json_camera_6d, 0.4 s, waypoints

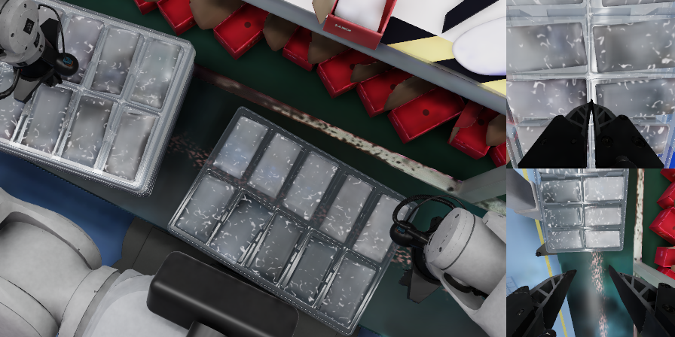R 267 145 915, 0 17 98, 50 -85 15, 60. L -357 -163 1019, 0 18 98, -32 93 -17, 3. Camera 1125, 0 -17 -98
{"right": {"position": [0.267, 0.145, 0.915], "rotation": [-0.865, -0.495, 0.085, 0.502, -0.852, 0.151], "gripper": 0.060}, "left": {"position": [-0.357, -0.163, 1.019], "rotation": [0.949, 0.311, -0.056, -0.316, 0.934, -0.168], "gripper": 0.003}}

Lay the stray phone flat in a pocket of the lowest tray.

{"right": {"position": [0.267, 0.145, 0.915], "rotation": [-0.865, -0.495, 0.084, 0.503, -0.851, 0.151], "gripper": 0.060}, "left": {"position": [-0.317, -0.147, 0.996], "rotation": [0.948, 0.313, -0.056, -0.318, 0.933, -0.167], "gripper": 0.000}}
